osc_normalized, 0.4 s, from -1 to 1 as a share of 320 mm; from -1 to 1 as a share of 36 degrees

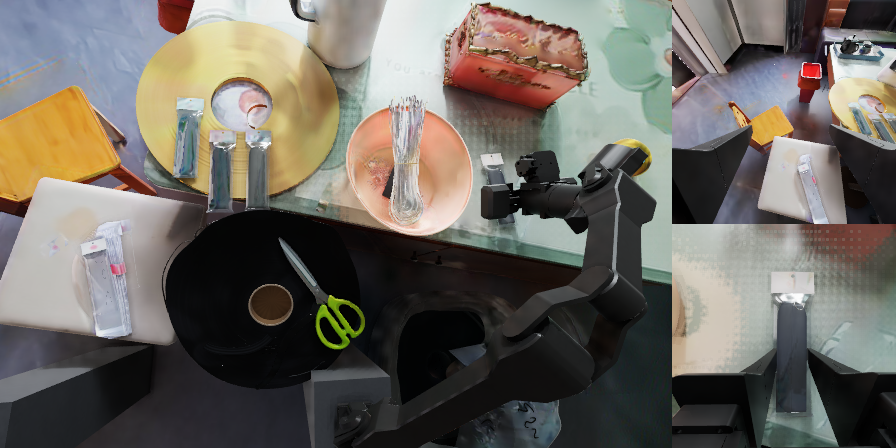R 414 -635 19, 36 4 -93, 12 -99 0, 30. L 351 314 287, 78 2 -63, 1 -100 -2, 86. Camera 230 -192 602, 20 -14 -97, -3 -99 14

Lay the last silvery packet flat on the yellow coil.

[0.037, 0.129, 0.232, -0.007, -0.085, -0.021, 0.49, 0.000, 0.000, 0.000, 0.000, 0.000, 0.000, -1.00]
